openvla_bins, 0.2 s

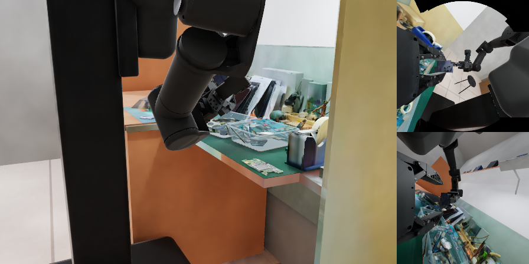R 70 -133 1014, 27 -41 87, 62 77 17, 86. L 82 -158 1098, -11 56 -82, -80 45 41, 40. Camera 322, 0 -97 -26

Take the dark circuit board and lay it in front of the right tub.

134 126 132 126 123 129 205 136 122 109 104 125 140 71
